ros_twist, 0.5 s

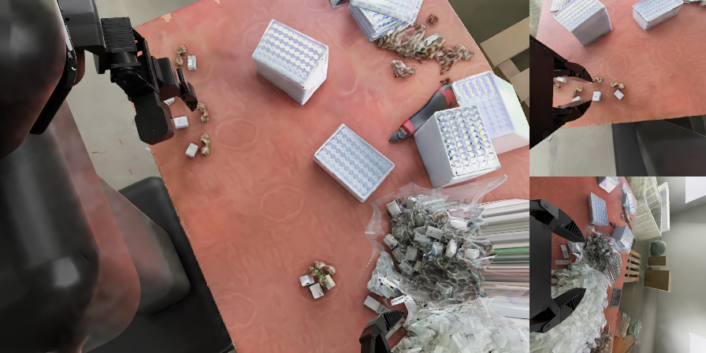R 367 -339 188, 79 21 -57, 25 -97 0, 94. L 186 212 58, 20 -5 -98, -96 17 -20, 40. Camera 167 -207 952, 12 24 -96, 90 -44 0

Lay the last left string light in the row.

right_twist: {linear: {x: 0.000, y: 0.000, z: 0.000}, angular: {x: 0.00, y: 0.00, z: 0.00}}
right_gripper: {position: 0.094}
left_twist: {linear: {x: 0.013, y: 0.072, z: 0.000}, angular: {x: -0.23, y: -0.01, z: 1.28}}
left_gripper: {position: 0.040}
